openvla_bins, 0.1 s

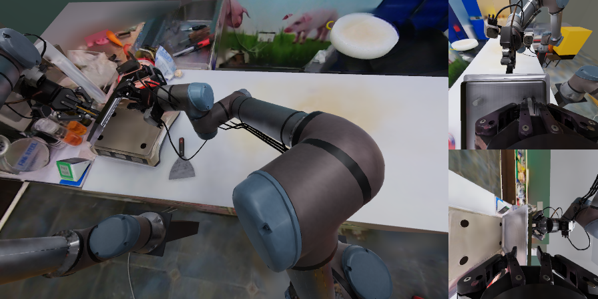R -343 -169 569, -94 -7 34, -28 -43 -86, 51. L -444 -118 580, 70 41 58, -21 90 -38, 13. Camera 752, -7 -40 -91

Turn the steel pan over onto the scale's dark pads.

122 128 130 128 128 128 146 128 128 128 128 128 128 1
